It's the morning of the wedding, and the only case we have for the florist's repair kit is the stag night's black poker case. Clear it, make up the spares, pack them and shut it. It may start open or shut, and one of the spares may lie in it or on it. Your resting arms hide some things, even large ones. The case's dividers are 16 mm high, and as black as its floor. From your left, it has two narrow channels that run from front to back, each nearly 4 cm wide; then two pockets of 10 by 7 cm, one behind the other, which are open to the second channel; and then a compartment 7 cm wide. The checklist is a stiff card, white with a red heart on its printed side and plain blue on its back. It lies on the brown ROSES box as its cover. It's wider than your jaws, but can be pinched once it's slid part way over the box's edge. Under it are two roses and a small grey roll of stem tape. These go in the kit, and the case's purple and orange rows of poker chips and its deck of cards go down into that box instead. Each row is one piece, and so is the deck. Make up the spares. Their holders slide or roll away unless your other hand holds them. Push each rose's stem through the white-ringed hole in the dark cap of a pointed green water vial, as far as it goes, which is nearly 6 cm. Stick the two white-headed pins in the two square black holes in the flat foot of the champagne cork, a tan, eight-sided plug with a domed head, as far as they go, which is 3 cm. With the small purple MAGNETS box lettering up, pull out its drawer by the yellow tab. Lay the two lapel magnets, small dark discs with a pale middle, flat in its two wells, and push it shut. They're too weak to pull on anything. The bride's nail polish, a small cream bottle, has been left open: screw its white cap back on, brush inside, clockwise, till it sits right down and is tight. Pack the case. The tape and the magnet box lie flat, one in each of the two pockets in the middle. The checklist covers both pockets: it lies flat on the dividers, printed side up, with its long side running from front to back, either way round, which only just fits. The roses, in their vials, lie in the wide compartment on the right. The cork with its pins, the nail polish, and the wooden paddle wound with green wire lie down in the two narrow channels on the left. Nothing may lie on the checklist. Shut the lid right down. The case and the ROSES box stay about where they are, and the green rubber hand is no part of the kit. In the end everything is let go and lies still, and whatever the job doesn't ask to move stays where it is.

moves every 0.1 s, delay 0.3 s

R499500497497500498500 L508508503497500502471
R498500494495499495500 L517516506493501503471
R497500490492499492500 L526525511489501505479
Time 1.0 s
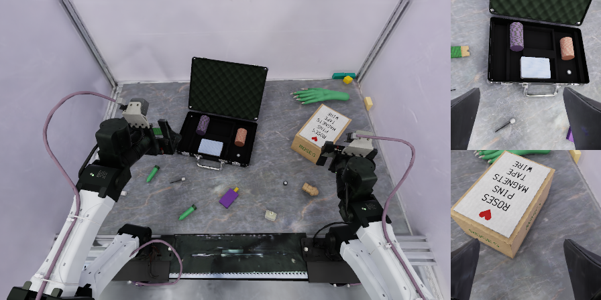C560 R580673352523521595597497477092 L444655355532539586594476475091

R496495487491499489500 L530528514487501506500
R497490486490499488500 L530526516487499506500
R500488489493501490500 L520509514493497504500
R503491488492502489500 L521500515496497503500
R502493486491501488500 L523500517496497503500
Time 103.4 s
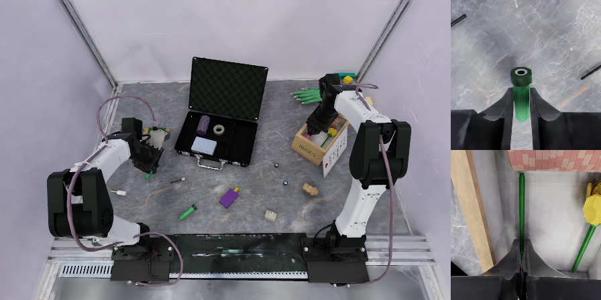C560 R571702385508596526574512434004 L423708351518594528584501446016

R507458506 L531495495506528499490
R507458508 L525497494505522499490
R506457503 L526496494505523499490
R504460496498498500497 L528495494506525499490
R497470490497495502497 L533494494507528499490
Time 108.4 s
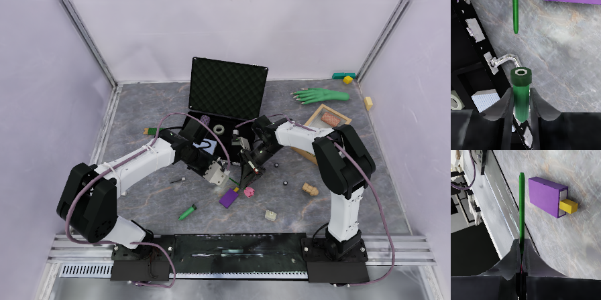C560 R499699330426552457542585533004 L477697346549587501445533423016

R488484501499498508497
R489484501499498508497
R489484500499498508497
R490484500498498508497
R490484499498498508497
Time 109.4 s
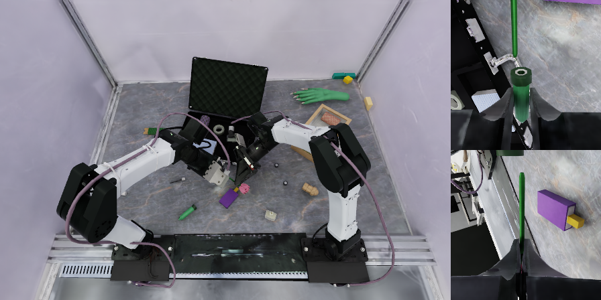C560 R495696331424548456536587533004 L477697346550587501445533423016

hold
hold
hold
R498501501
R495501501
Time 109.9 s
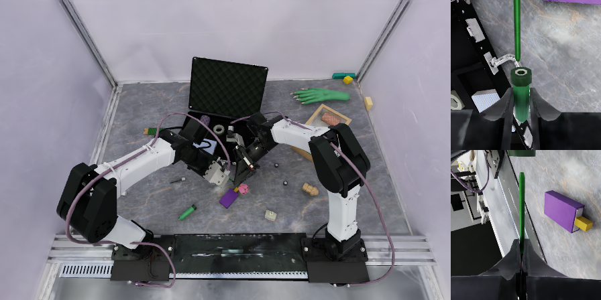C560 R495695330423546455534588531004 L477697346550587501445533423016

R496501501
R497501501
R498501501
R499501501
R499501501
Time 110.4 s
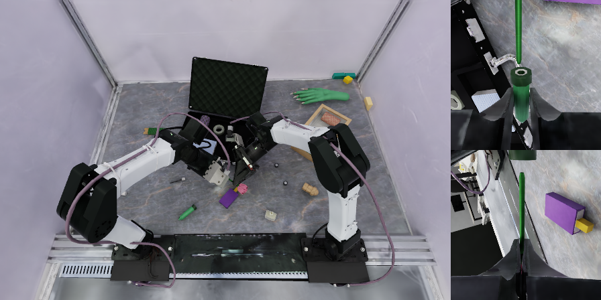C560 R494695330423546455535589531004 L477697346550587501445533423016

R499501501
R499501501
hold
hold
hold
hold
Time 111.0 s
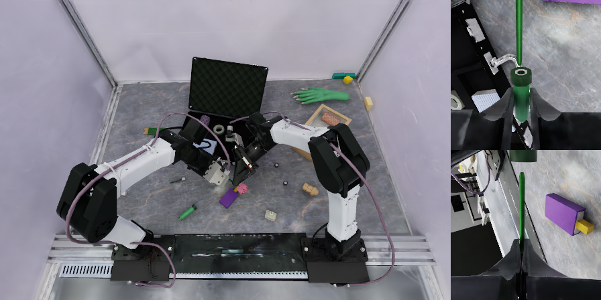C560 R494695331423546456534588531004 L477697346550587501445533423016

R499502501
R498502501
R498502501
R499502501
R500502501
R500502502
R500502501
R500502501
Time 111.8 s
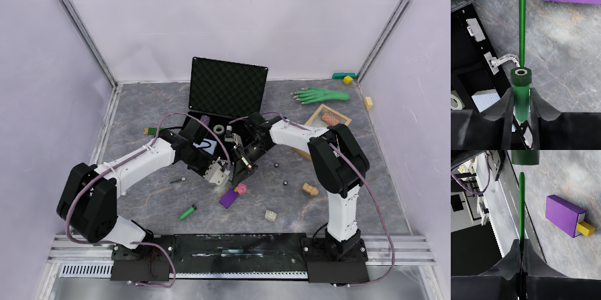C560 R493695331423546456534588532004 L477697346550587501445533423016

R501503501
R501502500
R501502500
R501502500
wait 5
L501500499
L502500498
L504500496500502500490
L506500494
L506500494500503501490
L506500494
L505500495
R500500500 L505499495499501500490
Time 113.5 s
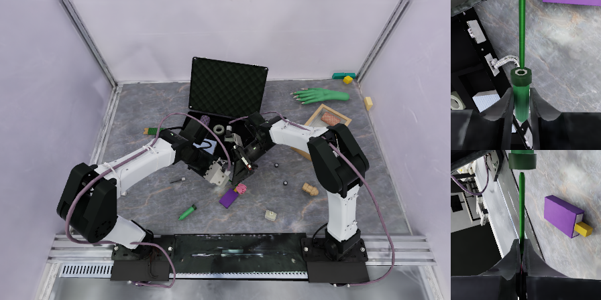C560 R493695331423546456535588532004 L478697345550587501444533424016

R500500501 L506499495
L508499493498499499490
R499499502501500500497 L510498492
R499498502 L510498492498498498490
R498498503 L511498492498498498490
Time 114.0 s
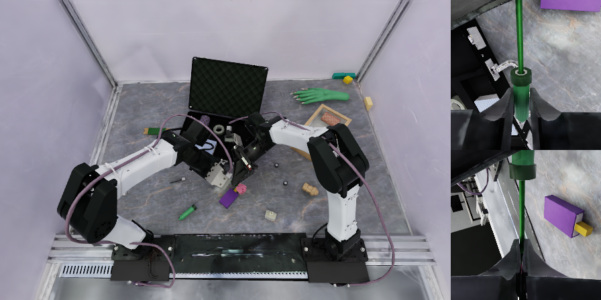C560 R493695331423546456535588532004 L479697344549587500442533425016

R498498503 L512497490498499498490
R498498504 L513497490499499497490
R497498504503500502497 L515496489499500497490
R497498505503500503497 L516496488499500496490
R497498505503500503497 L516496489499501496490
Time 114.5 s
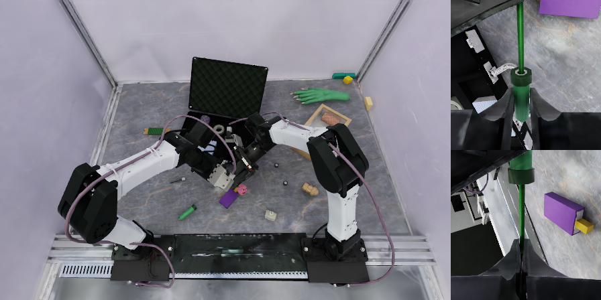C560 R494696330424547455537588530004 L480697343547588501443531424016

R497497504503500503497 L515496489498500496490
R497497503502499502497 L514496489498500496490
R497497502 L513496489498500496490
R498497501 L513496489499500497490
R499497499 L512497488498500497490
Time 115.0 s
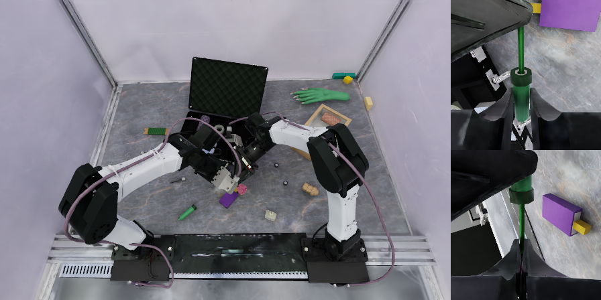C560 R493696331424548456536588532004 L484697341548588501443532424016

R500498498 L511498489
R500498498 L510498489
R500498498 L511498489
R500498498 L510498489
R500498498 L510498489
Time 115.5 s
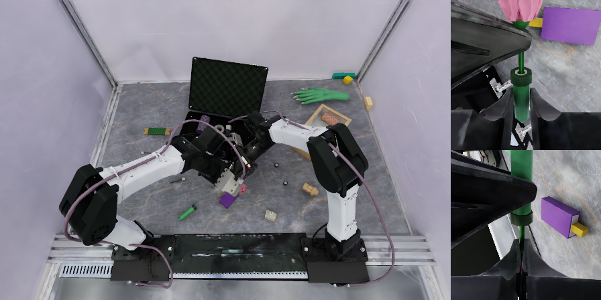C560 R493696332424548457536587533004 L487696339549587501443533424016

R500498499 L509498490
R500498499 L509498490498500499490
R499497499499500501497 L508497490498500498490
R498497501 L509497490498501497490
R498497501 L509497491498501497490
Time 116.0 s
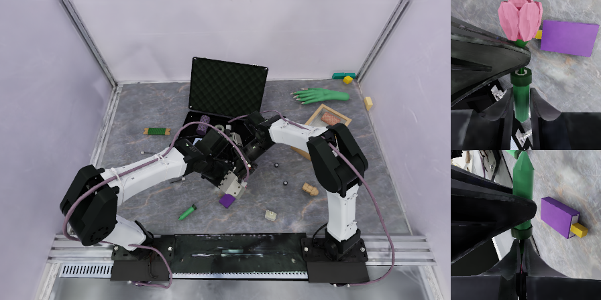C560 R493696332424548456535587534004 L489696337549587501443533424016

R498497502 L508497491498501497490
R498497502 L508497491498501497490
R497497502 L508497492498502497490
R497497502 L508497492498502497490
R497497502 L508497492498502497490
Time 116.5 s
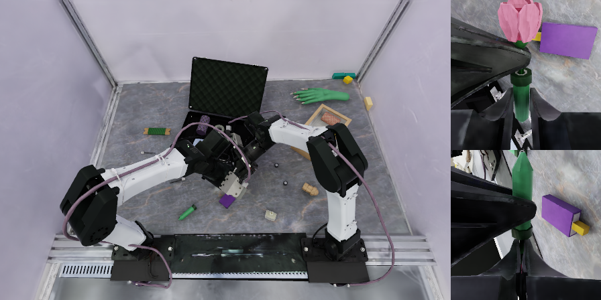C560 R493696331424548455536587533004 L490696337549587501444532424016

R497498502 L508497492498502497490
R497498503502501502497 L507497492498502497490
R497498503502501503497 L507497493498502497490
R497498503502501503497 L507497493498502497490
R497499503502500502497 L507497493498502497490
R499500502502500501497 L504499497499501499490
R501501501501500499497 L500501501500500500490
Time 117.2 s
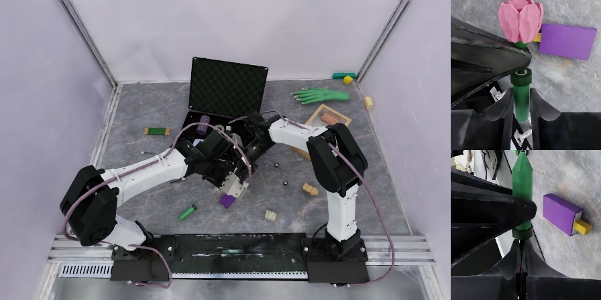C560 R493695331424547455536588532004 L490696336549587501444532423016

L500501500500501500528
L501501500500501500528
L501501500500501500525
R504505498500500497497 L499501502
R503505498500500497497 L499501502
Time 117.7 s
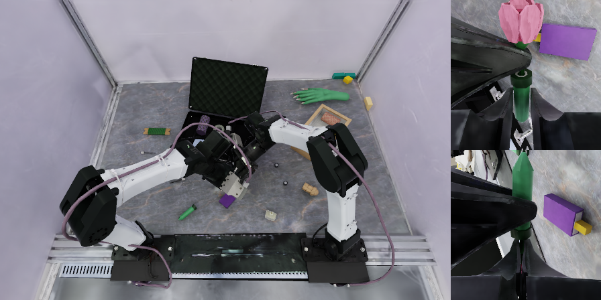C560 R493694332423546455534588533004 L490695336549587501444532424040

R503505497500500497497 L499501502
R503505498500500497497 L499501502
R503505498500500497497 L497496502
R503505498500500497497 L494491502
R503505498500500497497 L486483500499497500500
R503505498 L480476498498494500500
R504505504501503494497 L475479494496487501500
R505504510502507491497 L472487490494480502500
R507503519504512486497 L471500486491474503500
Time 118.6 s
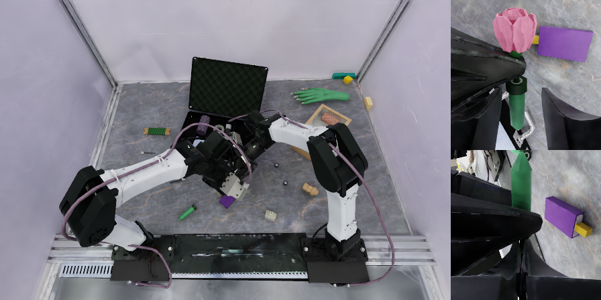C560 R493695332424547456535588533004 L489694335550587500444532423042

R508501527506516482497 L468512484489470505500
R508497532508519480497 L464520483488468507500
R508493537510521480497 L466521485489467508500
R507490541512522481497 L468518487490467507500
R507488544513523481497 L470516487491467506500
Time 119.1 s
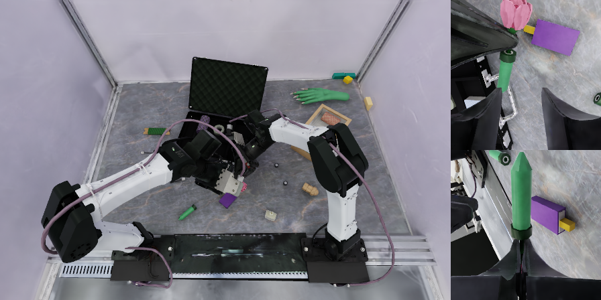C560 R495699335429560463552580531004 L483690331551586506465527410042

R507488544513523481497 L470516488492466506500
R508489544513523480497 L470516488493466506500
R508489543512523480497 L470516489493466506500
R510489541512523479497 L470516489493466506500
R511491539511524479497 L470516489492466505500
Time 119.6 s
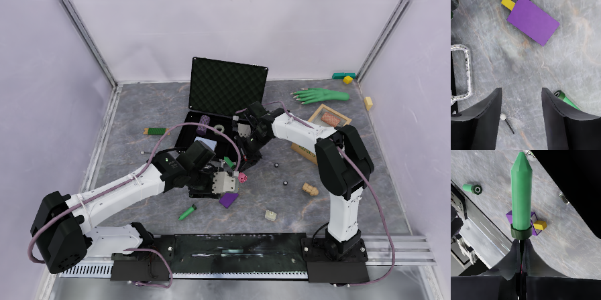C560 R497700347441580485576561525004 L475694325545588512496515401042

R511494536510523478497 L469516488492466506500
R511499533509523478497 L468517487492466506500
R511504533508523477497 L467517486492466507500
R513509531508524476497 L466518484491466508500
R514510530508523477497 L466517484491468508500
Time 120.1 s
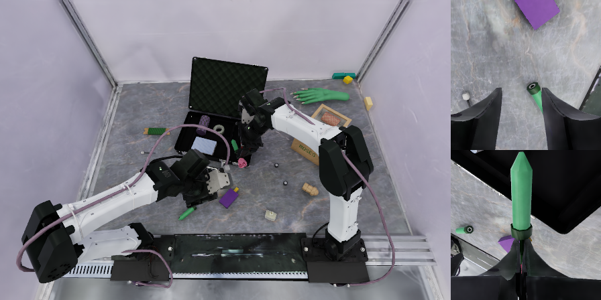C560 R500696360460591510591539513004 L468697320540590518530506405042

R512507523506519482497 L471515488493475508500
R512504521506517484497 L474513491495480508500
R511502519506516486497 L476512494496484508500
R510501519507514486497 L477511495497487508500
R509502516506513487497 L478511495497488508500
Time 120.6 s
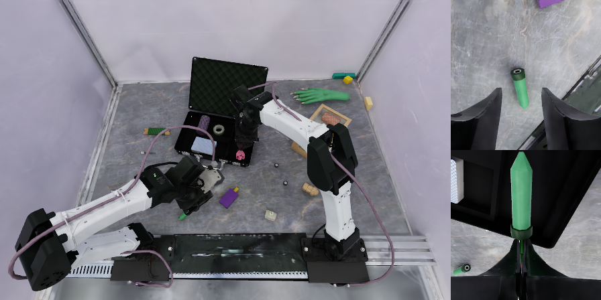C560 R502698368484596521598517495004 L463700316534592520555497417042

R508502512505510490497 L479510496498491508500
R508501512505510491497 L480509497499492508500
R508501513505510491497 L480509497499494508500
R507500516506511490497 L481509498500494508500
R506501514506509491497 L481509498500495508500
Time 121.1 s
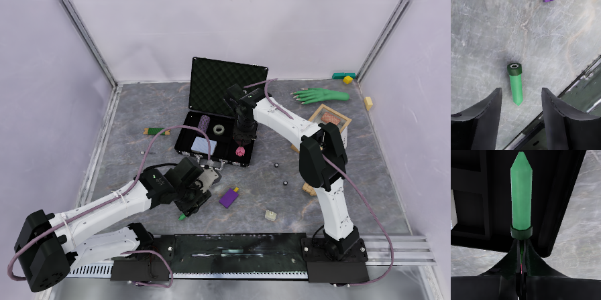C560 R504699372497597526599507486004 L462701314532593519561495421042

R506501509504507492497 L483508498500496507500
R506500506503506494497 L489504500500497505500
R505498506503505496497 L494501501500498502500
R504498507504504497497 L498500501
R504499506504504497497
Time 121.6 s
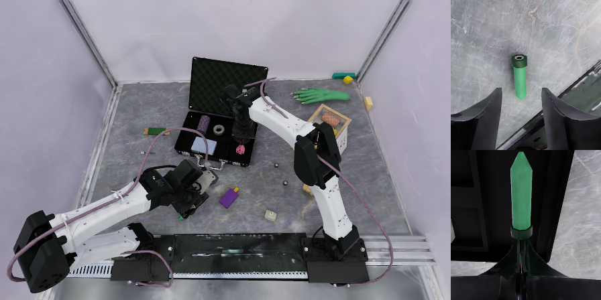C560 R505700375505596528598501480004 L458703314526594520565499424042

R503499506503503497497
R501499504502502498497
R500499503
hold
hold
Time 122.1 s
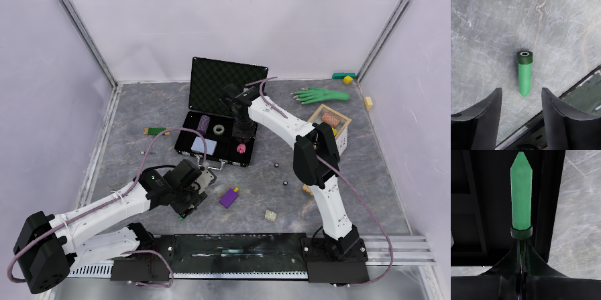C560 R506699376509595530597499477004 L457703314524595521566500425042

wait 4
R500509500 L501503500
R501519500 L501505500
R501529501 L501511499
R502535500 L503514499
R501530502500499502497 L504513501
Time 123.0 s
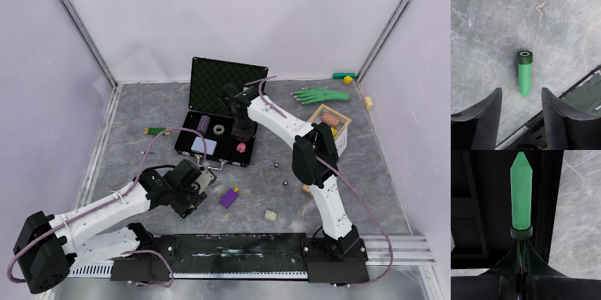C560 R506700377509595531597498476004 L456703314524595520566500425042

R500525503 L505513502
R499519503 L506513503
R499514503 L506511502
R500511502 L506511502
R502510500 L507509503
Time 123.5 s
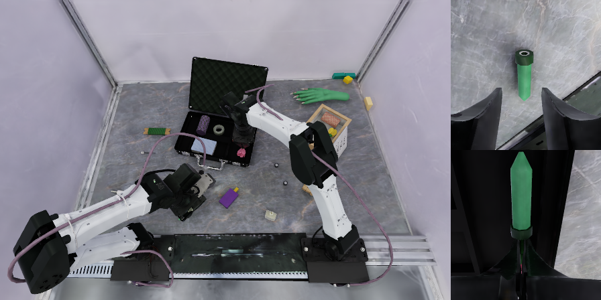C560 R506709376510595530597498476004 L455708313524595520566500425042

R503509499 L506509503
R503509498 L506509502
R503509498 L506509502
R503509498 L505508502
R503508498 L505507501
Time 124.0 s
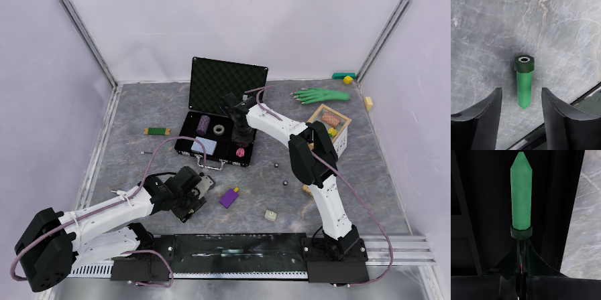C560 R505710377508594532597499476004 L455711313524595520566499425042

R501505498 L505506501
L505505501
L505504501
L505503501
L505502501
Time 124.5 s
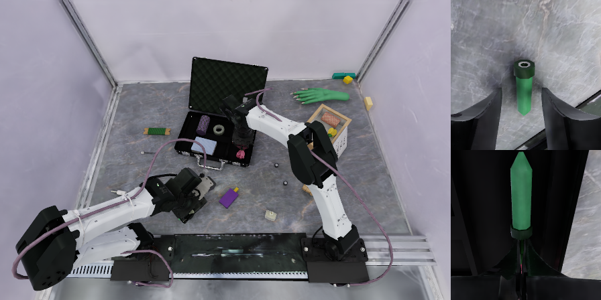C560 R505712376508595531597499477004 L456714313524595521566499425042

L504502501
L504502500
L503502500
L502501500
hold
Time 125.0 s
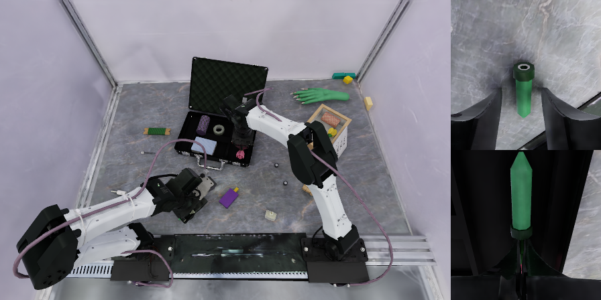C560 R505712376507595531597500477004 L456714313525595521566499425042

hold
hold
hold
R501499500500501499514 L500501500500500500460
R501499500500501499513 L500501500500500500460
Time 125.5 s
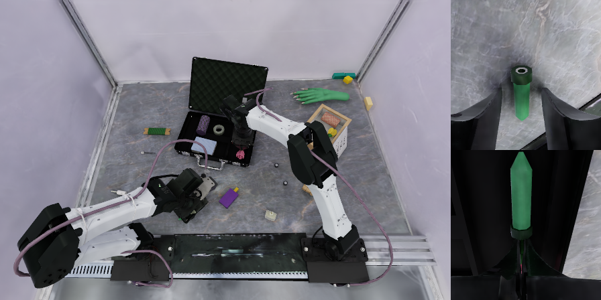C560 R505712376507595531597500477004 L457714313525594521566499425042

R501499500500501499512 L500500500500500500472
L500500500500500500486
L500500500500500500486
L500500500500500500486
R500494501
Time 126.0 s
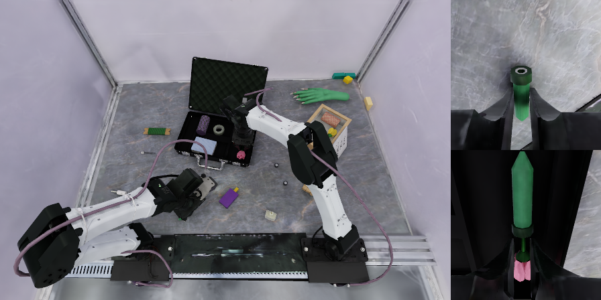C560 R505712376508595530597499477016 L457714313525594521566499425015

R499490502
R499477503 L500494500
R498465504 L500487500
R499462503 L500479500
R500464501 L500470500
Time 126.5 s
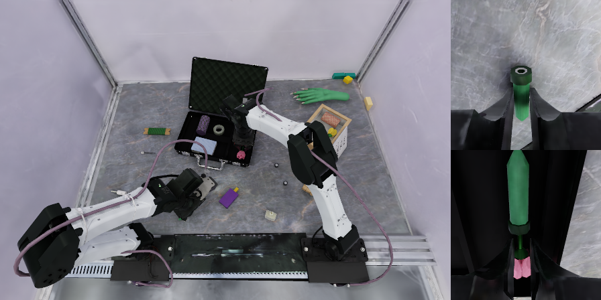C560 R506711375509595529597498477016 L457714313525594521566499425015

R515468498499502499500 L502472502
R527468498498504499500 L503478502
R538466499497506499500 L500487500
R542458501498508500500 L500490500
R541450501500507501500 L502489502
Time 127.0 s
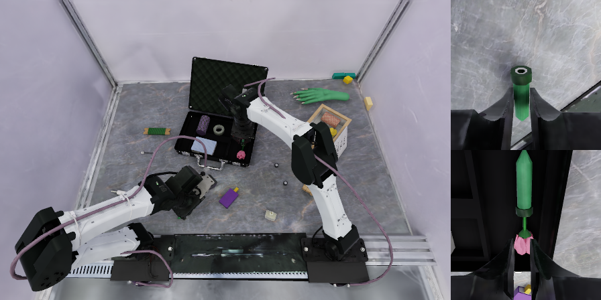C560 R507701376510595528597497476016 L457709313525594521566499425015

R527453500502504502500 L503489502
R527455498501503502500 L503490503
R531459498500503502500 L502493502
R538461498499505501500 L501496501
R531466498499504502500
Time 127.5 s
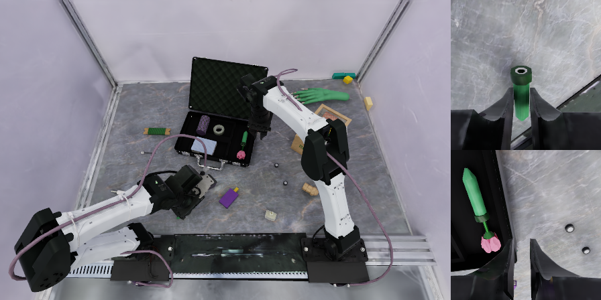C560 R522693378516596522594493466016 L457708313525595520566499425016

R533469498500504502500
R533473497500503502500
R539476496499504502500
R530479495499503502500
R535483494498504502500
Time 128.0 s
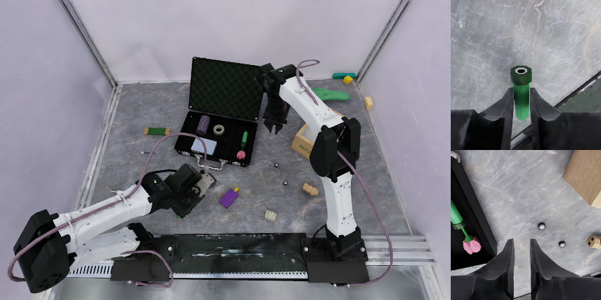C560 R536688379519597517590489458016 L457707313525595521566499425016

R536486493497504501500
R541487493497505501500
R532486493498503501500
R534488493498504501500
R535490493498504501500
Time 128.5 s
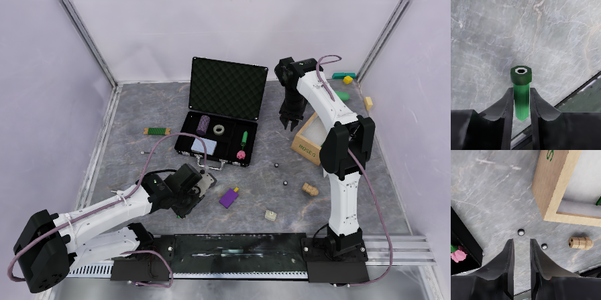C560 R550686381522597512586487451016 L457707313525595521566499425016

R540492494497505501500
R531491494498503501500
R534494494497504501500
R531498495497504500500
R530500496497504500500
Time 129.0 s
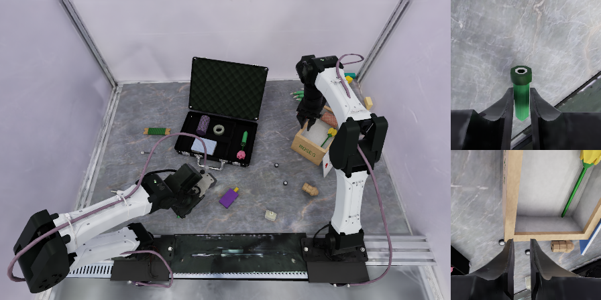C560 R566686381523597506581484443016 L457707313525595521566499425016

R527502497497503500500
R521503498497502500500
R518504499497502500500
R514504500497501500500
R513502500
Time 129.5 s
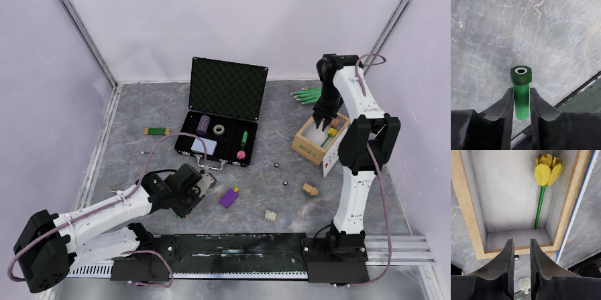C560 R578686380524597501576482438016 L457707313525595521566499425016

R512500500498501499500
R512499500
R511500500
R511501499498501499500
R511501499
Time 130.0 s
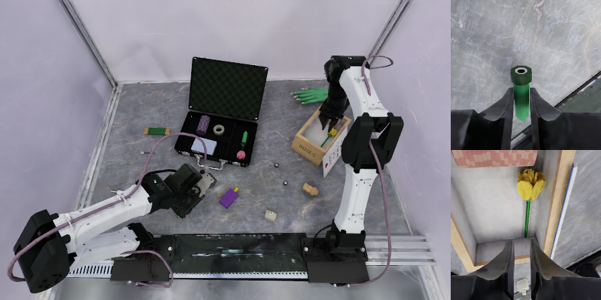C560 R583688380524597498574480436016 L457707313525595521566499425016

R509500500
R506500500
R503498500
R502497499
R502497499
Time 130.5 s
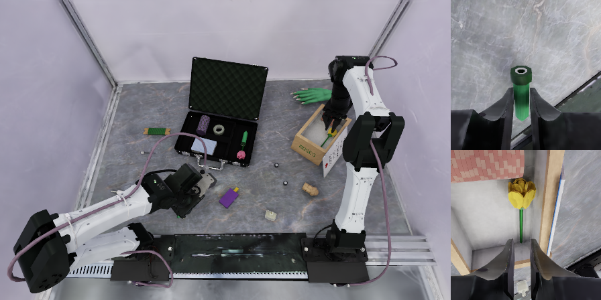C560 R585689380524597496573479435016 L457707313525595521566499425016

R502497499
R502497500
R501498500
hold
hold
hold
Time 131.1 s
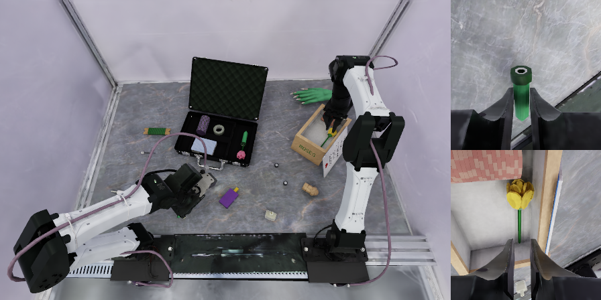C560 R586688380525597496573479436016 L457707313525595521566499425016

R500503494497501501500
R500505489493502501500
R500514489494501501500
R499522491495501501500
R499520495497501501500
R499519499
R499516503
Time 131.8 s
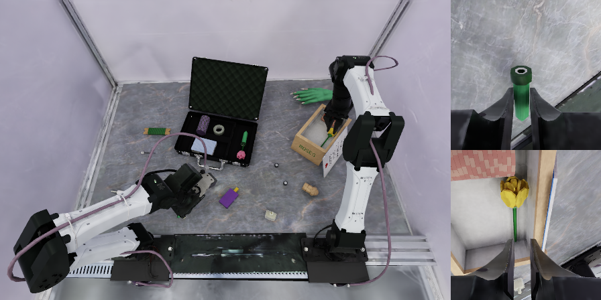C560 R586691377525596491573475437016 L457707313525595521566499425016

R499519502
R499518501
R499515502
R499511502
R498510502
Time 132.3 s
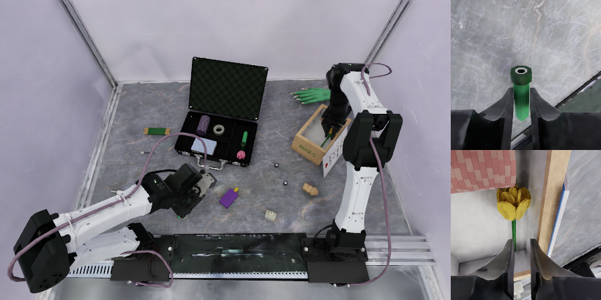C560 R586697376524596489573474437016 L457707313525595521566499425016

R499511501
R498513500
R498511499
R498507501
R498504501
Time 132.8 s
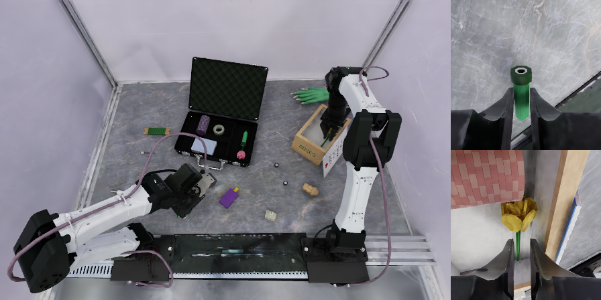C560 R586700377524596489573474437016 L457707313525595521566499425016

R498504500
R498504499
R498504499
R498503499
hold
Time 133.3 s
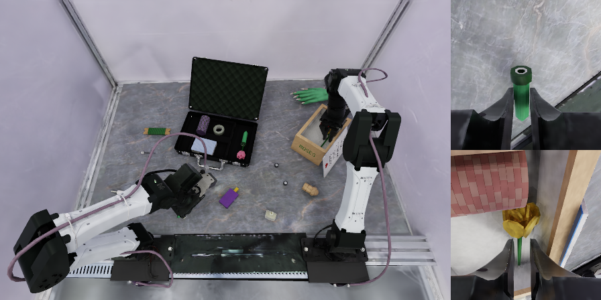C560 R586701377525596490573475437016 L457707313525595521566499425016

hold
R499498500
R499498500
R499498500
R499498500
R499498500
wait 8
